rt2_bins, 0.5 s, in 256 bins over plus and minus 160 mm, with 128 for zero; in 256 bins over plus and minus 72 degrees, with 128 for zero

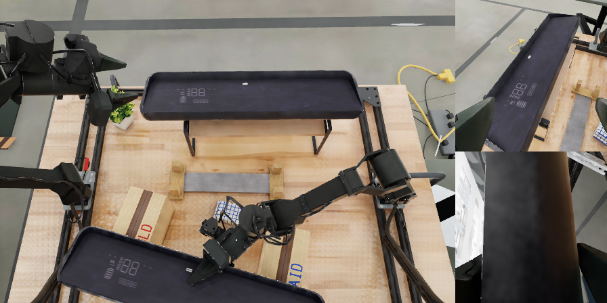R -249 85 195, -65 75 -10, 5 -9 -99, 54. L 123 224 417, 34 -79 -50, -92 -40 0, 80. Camera -305 13 1015, 41 0 -91, 0 -100 0

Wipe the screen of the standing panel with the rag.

0 128 128 128 128 128 128 130 127 127 128 128 128 128 2
